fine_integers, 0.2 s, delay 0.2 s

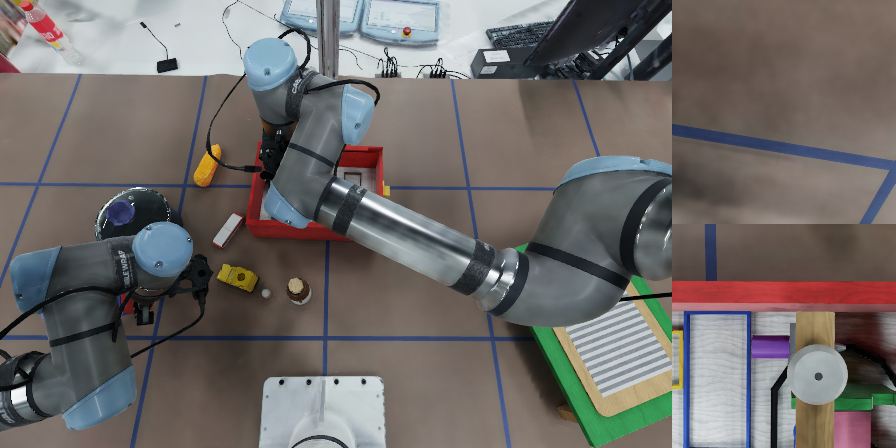R 562 66 142, 0 -1 -100, 4 100 -1, 23. L 282 388 101, -12 56 -82, -98 -20 0, 50. Camera 188 -20 788, 36 -1 -93, 0 -100 1
56222,6582,14245,-700,-31386,105,2283,28242,38773,10071,-20827,16945,6507,4952

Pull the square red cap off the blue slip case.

56614,12231,11810,-769,-31392,12,0,28253,38787,10076,-20830,16951,6498,978
